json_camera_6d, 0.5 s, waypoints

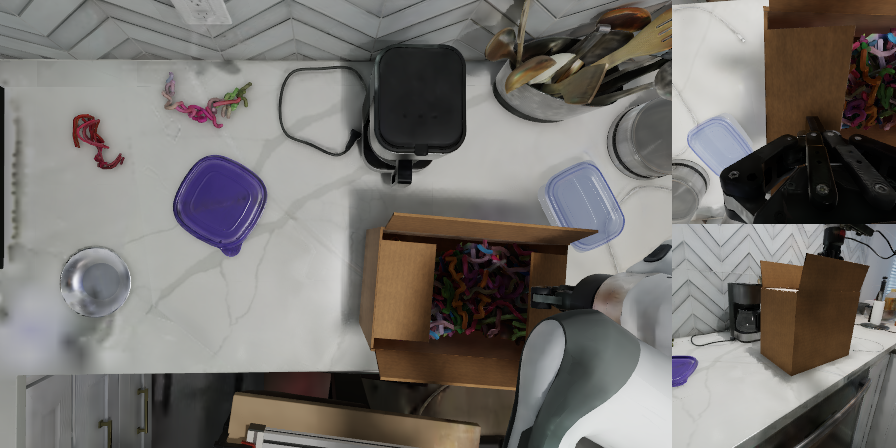R 309 102 685, -5 4 100, -100 -7 -5, 0. Camera 967, 3 -3 -100
{"arm": {"position": [0.309, 0.102, 0.685], "rotation": [-0.066, 0.997, -0.047, -0.996, -0.068, -0.050], "gripper": 0.000}}

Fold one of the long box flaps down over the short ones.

{"arm": {"position": [0.291, 0.102, 0.710], "rotation": [-0.087, 0.996, -0.032, -0.996, -0.088, -0.023], "gripper": 0.000}}
